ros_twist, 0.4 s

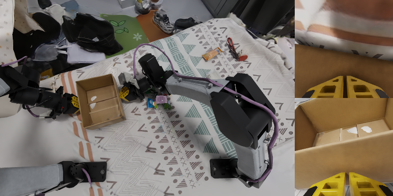R 301 151 47, -36 88 -30, 93 30 -23, 4. L 255 320 63, -3 -58 -82, 94 27 -22, 4. Camera 138 48 551, 29 -1 -96, -2 -100 1

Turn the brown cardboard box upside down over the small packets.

right_twist: {linear: {x: -0.002, y: 0.004, z: 0.004}, angular: {x: -0.01, y: 0.00, z: -0.01}}
right_gripper: {position: 0.004}
left_twist: {linear: {x: 0.000, y: -0.004, z: 0.003}, angular: {x: -0.01, y: 0.01, z: 0.02}}
left_gripper: {position: 0.004}
